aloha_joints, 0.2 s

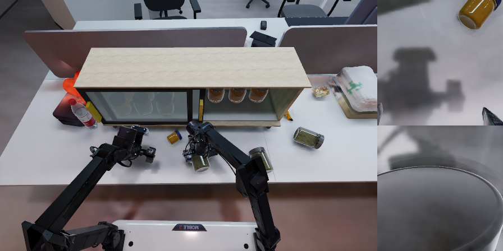R joints 34 127 105 -69 -5 18, 340 -48 36, -10 7 -99, 27 -96 -9, 80. L joints -17 79 67 -47 -1 -1, 332 204 155, 45 -14 -88, -28 -96 1, 88. Camera 6 -15 891, 52 2 -85, 2 -100 -1
[-0.304, 1.375, 1.162, -0.820, -0.025, -0.012, 0.99, 0.595, 2.217, 1.838, -1.211, -0.086, 0.322, 0.90]

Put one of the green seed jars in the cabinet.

[-0.304, 1.375, 1.162, -0.820, -0.025, -0.012, 1.00, 0.595, 2.217, 1.838, -1.211, -0.086, 0.322, 0.66]
